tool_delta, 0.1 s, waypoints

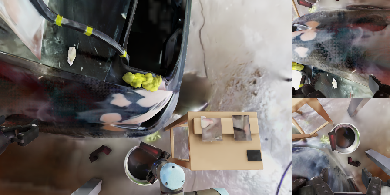R 104 1028 -73, -9 99 5, -56 -1 -83, 66. L -313 623 75, 7 87 50, -99 1 12, 87. Camera 2003, 6 97 23, 100 -6 0

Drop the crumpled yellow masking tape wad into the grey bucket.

R418430407499496481506
